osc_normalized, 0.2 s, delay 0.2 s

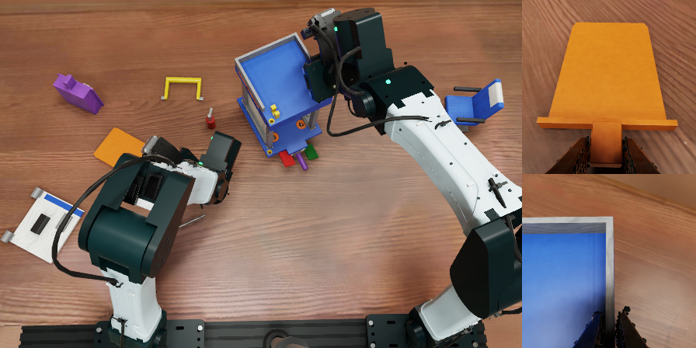R 458 -63 215, 64 30 -70, 43 -90 0, 5. L 341 261 17, 42 74 -52, 85 -52 -4, 18. Camera 18 46 899, 33 -1 -95, -3 -100 0

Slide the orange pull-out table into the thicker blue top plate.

[0.000, 0.000, 0.000, 0.000, 0.000, 0.000, 0.98, 0.007, -0.012, 0.164, -0.054, 0.169, -0.096, 0.91]
